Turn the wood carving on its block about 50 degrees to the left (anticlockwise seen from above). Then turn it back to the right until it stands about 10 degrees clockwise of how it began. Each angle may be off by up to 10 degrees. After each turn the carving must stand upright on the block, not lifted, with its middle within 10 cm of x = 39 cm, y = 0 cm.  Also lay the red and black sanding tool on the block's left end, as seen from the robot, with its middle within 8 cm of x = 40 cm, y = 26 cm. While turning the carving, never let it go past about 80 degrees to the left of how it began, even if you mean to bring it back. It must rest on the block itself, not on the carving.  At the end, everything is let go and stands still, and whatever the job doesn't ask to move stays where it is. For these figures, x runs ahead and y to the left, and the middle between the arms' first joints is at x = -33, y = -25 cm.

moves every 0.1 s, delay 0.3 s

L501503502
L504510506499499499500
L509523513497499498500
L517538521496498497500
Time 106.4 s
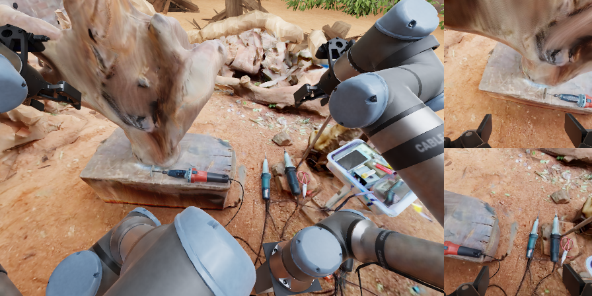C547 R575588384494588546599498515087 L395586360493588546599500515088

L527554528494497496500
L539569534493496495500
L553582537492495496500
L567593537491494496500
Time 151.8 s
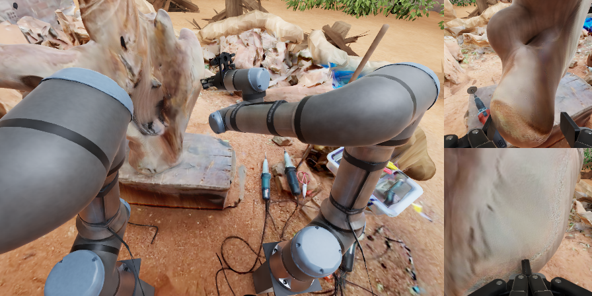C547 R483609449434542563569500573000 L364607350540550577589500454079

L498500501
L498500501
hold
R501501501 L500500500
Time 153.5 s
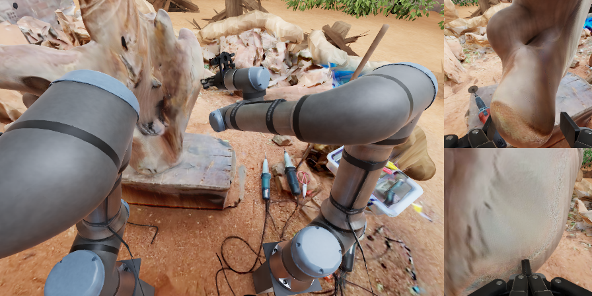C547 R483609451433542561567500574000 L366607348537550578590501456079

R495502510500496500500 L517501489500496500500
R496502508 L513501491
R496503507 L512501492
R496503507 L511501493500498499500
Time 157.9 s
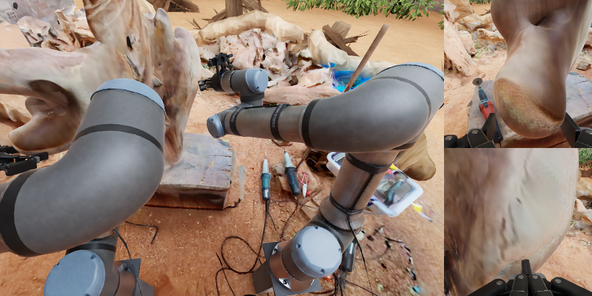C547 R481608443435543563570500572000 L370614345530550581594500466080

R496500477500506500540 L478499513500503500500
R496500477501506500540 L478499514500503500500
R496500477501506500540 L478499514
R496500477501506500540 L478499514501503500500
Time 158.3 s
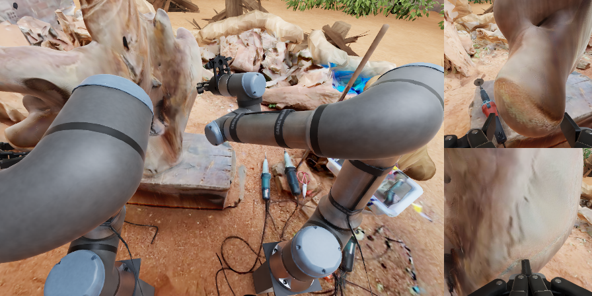C547 R480608438439543566573500568000 L365613347531550581593500464080

R496500477500506500540 L479500514
R496500477500506500540 L479499515501503500500
R496500477500506501540 L479499515
R496501477500506500540 L479499515500503501500
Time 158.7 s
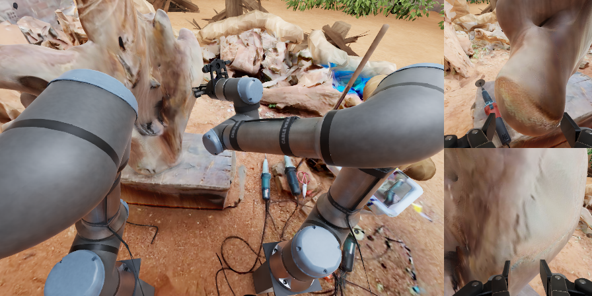C547 R479608432442543569577500564040 L360613350533550580592500462080

R496501477500506500535 L479499515
R496501477500506500518 L479500516500503500500
R496501477500506500508 L480500516
R496501477500506500507 L480500517500503500500
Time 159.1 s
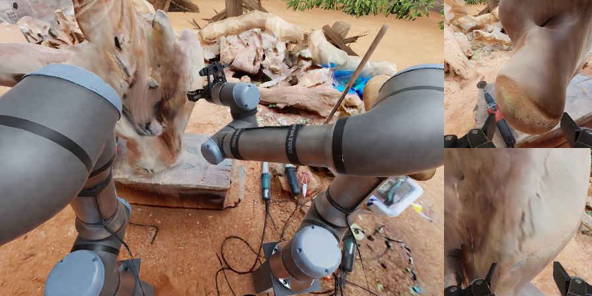C547 R478608427446543572580500560080 L355613353535550579591500459080

R496501477500506500500 L480499517
R496501476500506500500 L480499517501503500500
R496501477500506500500 L481499517
R496500477500506500500 L481499517501503500500
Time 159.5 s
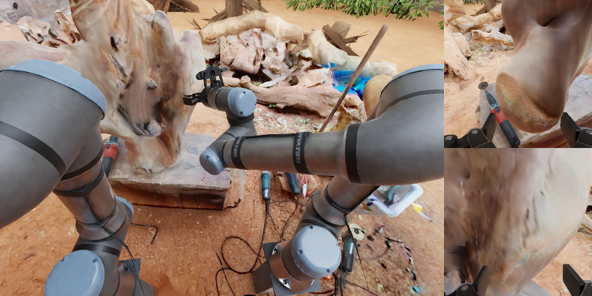C547 R478608422449543575583500556088 L351613357537550578590500457080

R496500477500506500500 L481499518
R496500477500506500500 L481499519500503500500
R496501477500506500500 L482500518
R496501477500506500500 L482500519500503500500
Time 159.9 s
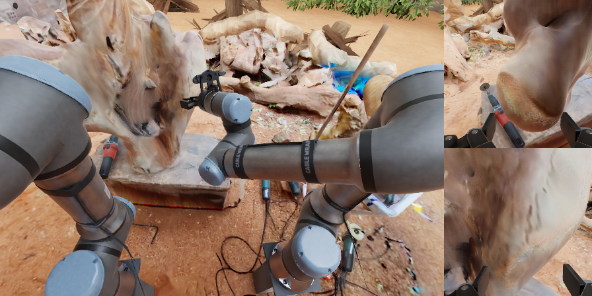C547 R477608416453543577586500552088 L346613360539550577589500455080

R496501477500506500500 L483500519
R496501476500506500500 L483499519501503500500
R496501477500506500500 L483499519
R496501477500506500500 L483499520500503500500
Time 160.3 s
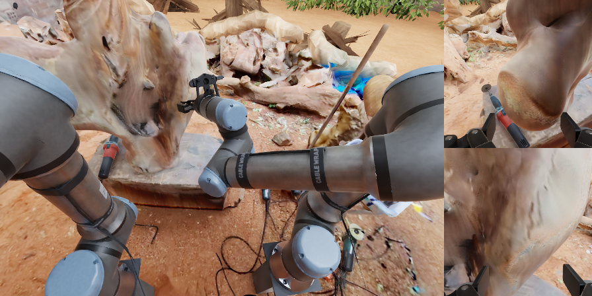C547 R476609411457543580588500547088 L342613364541550576588500453080

R496501477500506501500 L483500520
R496500476500506501500 L483500521500503500500
R496500477500506500500 L484500520
R496500476501506500500 L484500520500503500500
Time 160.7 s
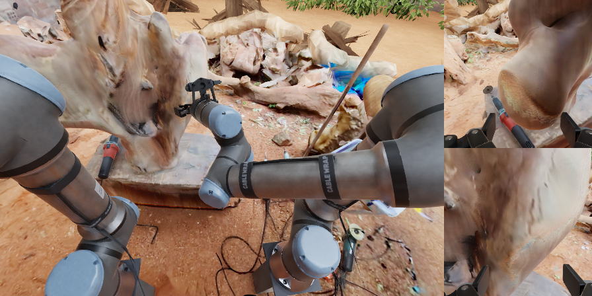C547 R475609405461543582590500543088 L338613369542550575587500451080

R496501477501506500500 L485500521500503500500
R496501476501506500500 L485500521501503500500
R497501477500506500500 L486500521501503500500
R497501477500506500500 L486500521
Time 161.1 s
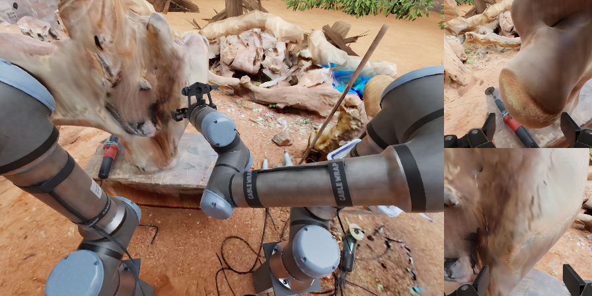C547 R475609399466543584593500538088 L334613374544551574586500449080

R497500477500506500500 L486500522500503500500
R496500476500506500500 L486500522
R496500477500505500500 L486500522500503500500
R496500476500505500500 L487500522500503500500
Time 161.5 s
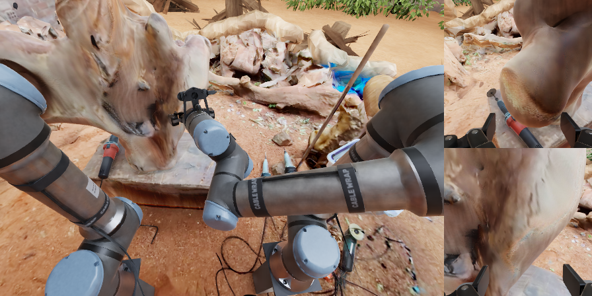C547 R474609394470543585594500533088 L330613378546550573585500447080

R496501477500506500500 L487500523500503500500
R496501476500506500500 L488500523500503500500
R496501477501506500500 L488500523
R496499477501506501500 L489500523501503499500
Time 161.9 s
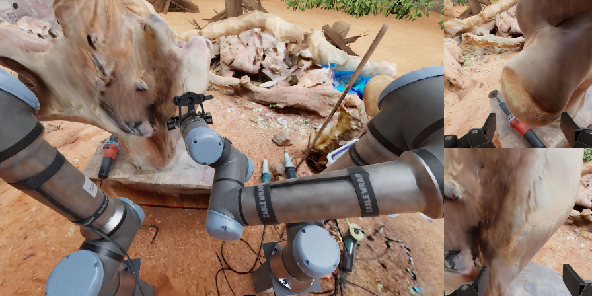C547 R473609389474543586596500529088 L327612382547551572584500445080

R496499477501506501500 L489500524501503499500
R496499476500506501500 L489500524501503499500
R496499477500506500500 L489500524500503500500
R496499479500505500500 L489500524
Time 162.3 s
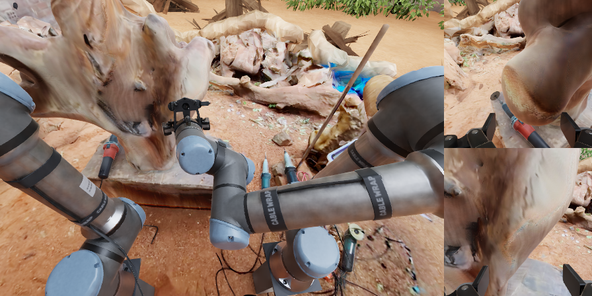C547 R473610383479543588597500524088 L324612387549551571582500443080

R496499483500504500500 L490500524500503500500
R497499485500503500500 L490500524
R497499487500503500500 L490500524500503500500
R497499491 L491500524500503500500
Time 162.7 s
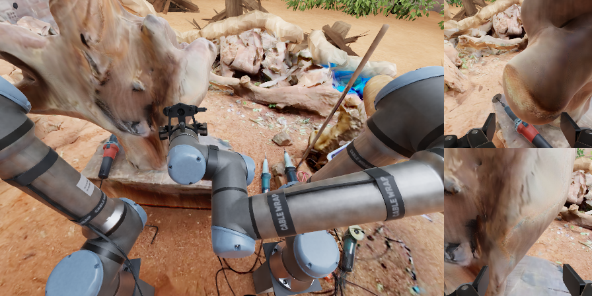C547 R472610378483543589598500519088 L321612393551550570581500441080

R498499494 L491500524500503499500
R498499496 L492500525500503499500
R498499498 L492500525500503499500
R498499498 L493500525501503500500
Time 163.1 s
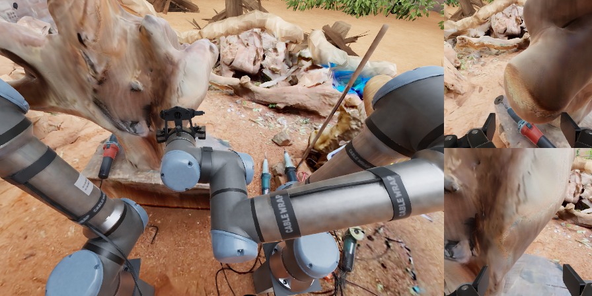C547 R472610375485543589599499517088 L319612398552551569579500439080

R498498499 L493500525501503500500
R499499499 L493500525
R499499499 L494501525500503500500
R499499499 L494501526
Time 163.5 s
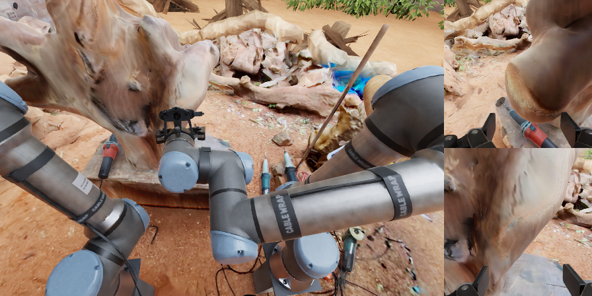C547 R472610375485543589599499516088 L316612403554551567578500437080

R499499499 L494501526500503499500
L495500526500503499500
L495500526500503499500
L495500526500503499500
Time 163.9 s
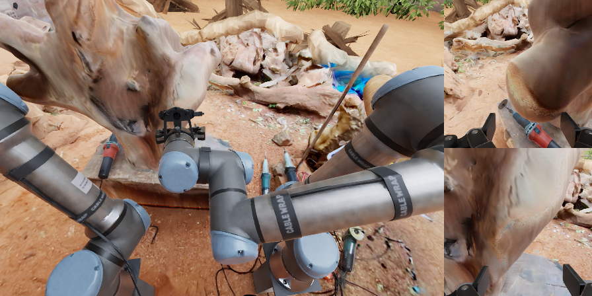C547 R472610375485543589599500516088 L315612409555551566577500436080

L496501526500503500500
L496501526500503500500
L496501526500503500500
L497501526500503500500
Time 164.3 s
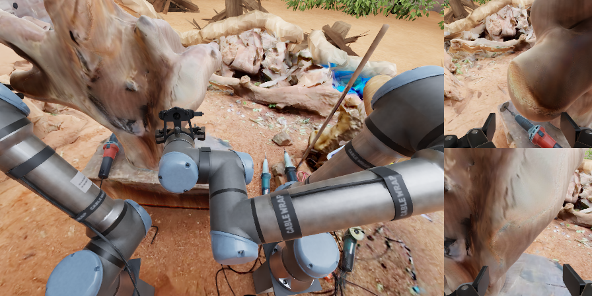C547 R472610375485543589599500517088 L313612414557550565575500434080

L497501526500503499500
L497501526500503499500
L498501526500503499500
L499501521
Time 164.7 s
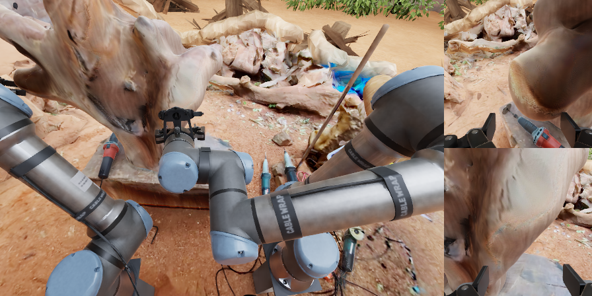C547 R472610375485543589599500517088 L311612421559551563573500432080

L500501520
L500501518500502500500
L500501518
L499498513500502500508
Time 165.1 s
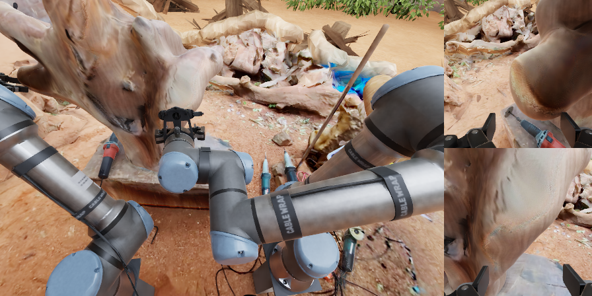C547 R472610375485543589599500517088 L311611425560550562572500431080

L498496508500501500508
L497494503500501499508
L496493500501500500508
L496494497
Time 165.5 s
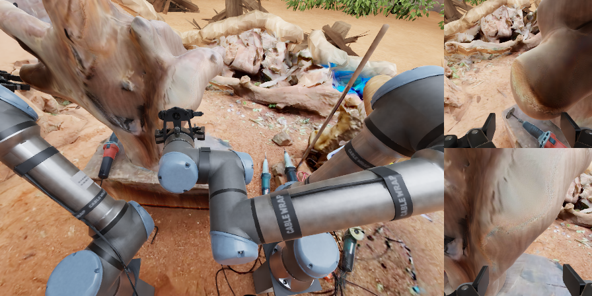C547 R472610375485543589599500517088 L310611428561551561571500430080

L495495496
L495495496
L495495497
L496496497
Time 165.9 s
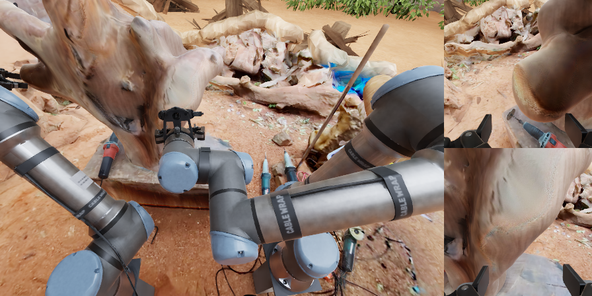C547 R472610375485543589599500517088 L309609428561550561571500429088

L496497497
L497497497
L497498498
L497498498
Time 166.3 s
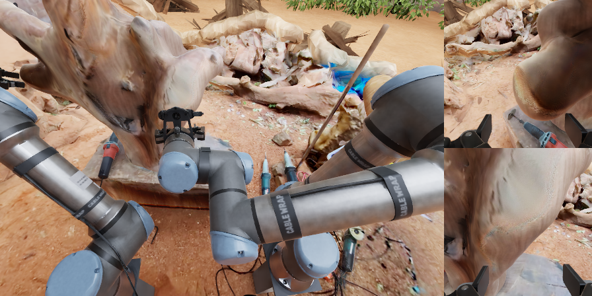C547 R472610375485543589599500517088 L308608427561550562571501430088

L497499498
L498499498
L498499498
L498499498
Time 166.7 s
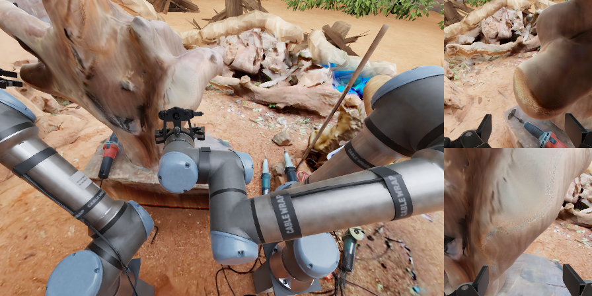C547 R472610375485543589599500517088 L308607427561550562571501430088

L498499498
L498499498
L498499499
L497499499
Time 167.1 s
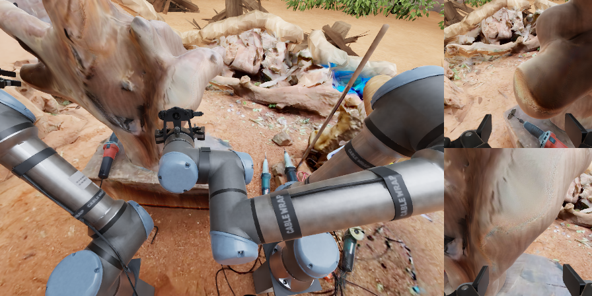C547 R472610375485543589599500517088 L307606426561550562571501430088

L497499499
L498500499
hold
hold
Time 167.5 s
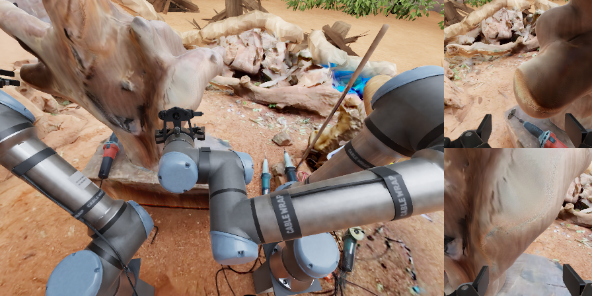C547 R472610375485543589599500517088 L307605426561550562571501430088

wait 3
L497497497
L494492494
L491487492
L490484490
L489482489
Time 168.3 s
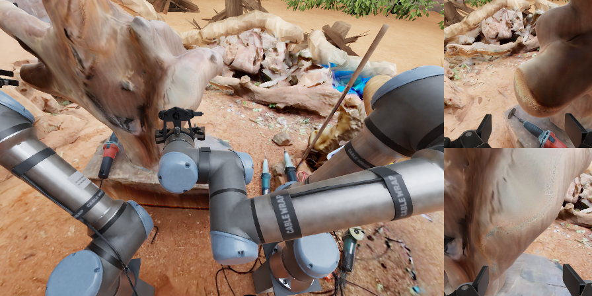C547 R472610375485543589599500517088 L306605425561550562571500430088

L488482488
L488482488
L488482488
L488481488
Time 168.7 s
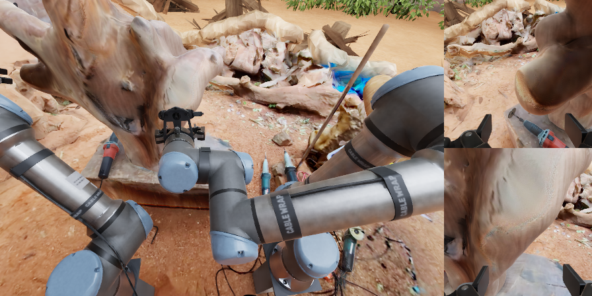C547 R472610375485543589599500517088 L304601423561550562571500430088

L488481488
L491486491
L494490494
L497495496
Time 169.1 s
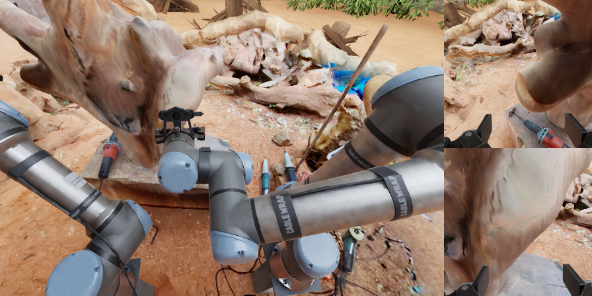C547 R472610375485543589599500517088 L301597420561550562571500430088

L499497498
hold
hold
hold
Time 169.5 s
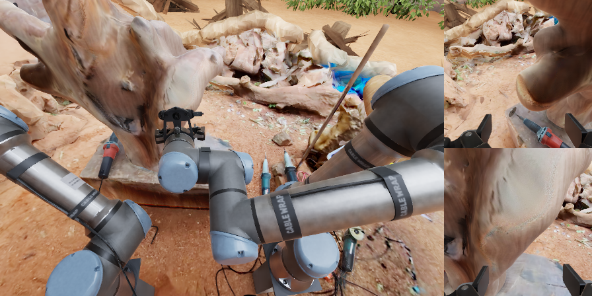C547 R472610375485543589599500517088 L299595418561550562571500430088

hold
hold
hold
hold
